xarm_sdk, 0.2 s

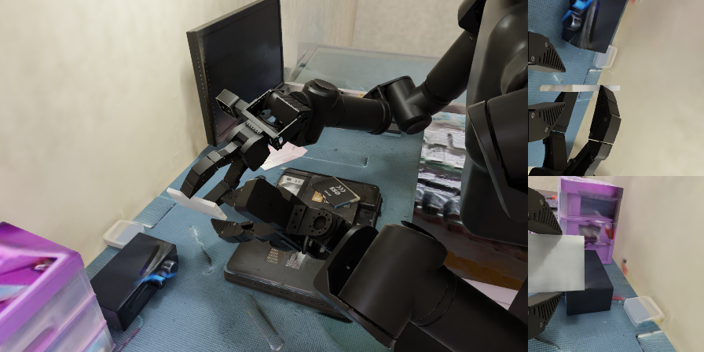R 479 143 141, 43 77 -47, -3 -50 -86, 70. L 406 159 148, 85 -32 -43, -7 -86 50, 37. Camera 144 630 604, 30 -76 -58, -93 -37 0
right.set_servo_cartesian([478.7, 143.0, 140.8, -118.3, -11.0, -23.3])
right.set_gripper_position(551)
left.set_servo_cartesian([405.9, 159.4, 147.8, 130.7, -48.7, 36.6])
left.set_gripper_position(291)

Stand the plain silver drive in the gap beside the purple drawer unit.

right.set_servo_cartesian([478.6, 143.1, 140.7, -118.3, -11.0, -23.4])
right.set_gripper_position(453)
left.set_servo_cartesian([419.5, 157.5, 148.3, 130.3, -49.0, 36.6])
left.set_gripper_position(281)
